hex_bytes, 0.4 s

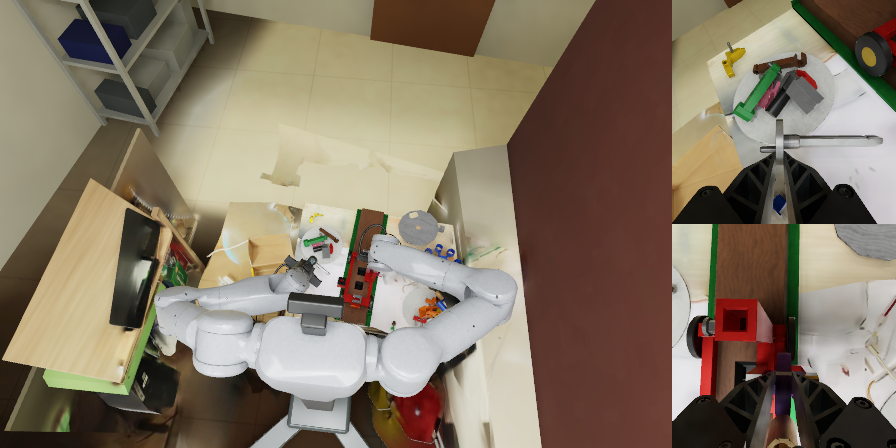R 167 1256 528, 6 96 27, 98 0 -21, 11. L -74 1283 533, 15 75 65, 79 31 -53, 5. Camera 1355, 2 88 48, 100 -2 0

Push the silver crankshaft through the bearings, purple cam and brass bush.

800800800800800800FFF7458937BE772727743FFF
